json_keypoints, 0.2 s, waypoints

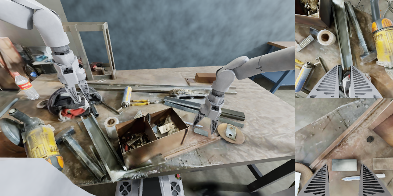R 215 -307 29, -15 7 -99, 41 91 0, 95. L 241 350 234, 5 3 -100, -50 87 0, 34. Base. Camera -222 24 620, 78 0 -63, 0 -100 1
{"right": {"points": [233.2, -315.9, 146.8, 191.3, -360.1, 28.4, 238.5, -254.8, 28.6]}, "left": {"points": [235.3, 346.6, 354.0, 227.4, 373.5, 234.2, 254.0, 326.7, 234.0]}, "base": [0.0, 0.0, 0.000]}

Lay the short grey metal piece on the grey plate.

{"right": {"points": [231.4, -314.9, 138.4, 189.1, -359.8, 20.1, 236.9, -253.2, 20.3]}, "left": {"points": [235.3, 346.4, 353.7, 227.0, 374.1, 234.0, 254.4, 326.1, 233.7]}}
